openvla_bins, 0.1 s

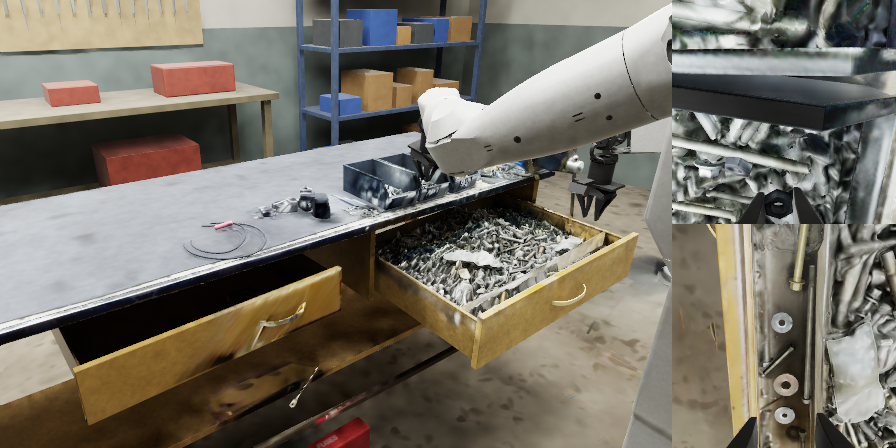R 662 -24 1294, -1 92 39, -58 -32 75, 27. L 249 -130 1371, 1 76 65, 63 50 -59, 13. Camera 479, 0 -92 -40

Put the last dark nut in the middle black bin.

128 128 128 128 128 128 75 128 129 129 128 128 128 18
